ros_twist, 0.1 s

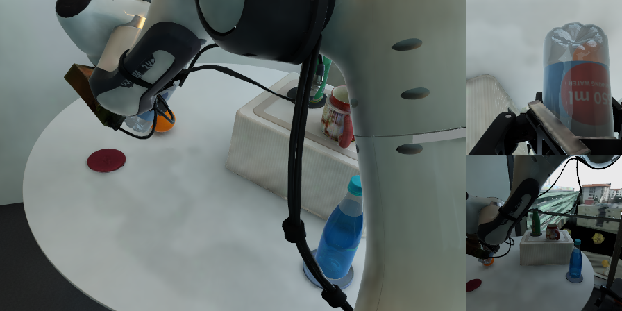R 714 247 182, 48 -30 -82, 79 57 25, 63. Camera -123 217 702, 77 -14 -62, -12 -99 8

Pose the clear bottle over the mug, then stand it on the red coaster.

twist: {linear: {x: 0.017, y: 0.104, z: -0.054}, angular: {x: -0.37, y: -0.17, z: 0.29}}
gripper: {position: 0.023}
